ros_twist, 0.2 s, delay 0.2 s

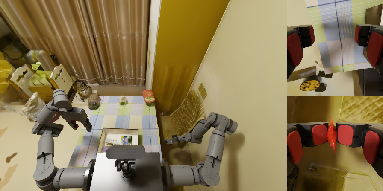R 408 -391 350, 31 7 -95, 21 -98 0, 2. L 400 429 668, -1 0 -100, -20 -98 0, 106. Camera -122 -49 1695, 66 -4 -75, -2 -100 3

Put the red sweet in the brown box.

right_twist: {linear: {x: 0.185, y: 0.017, z: 0.157}, angular: {x: 0.00, y: 0.01, z: 0.07}}
right_gripper: {position: 0.000}
left_twist: {linear: {x: 0.000, y: 0.000, z: 0.000}, angular: {x: 0.00, y: 0.00, z: 0.00}}
left_gripper: {position: 0.106}
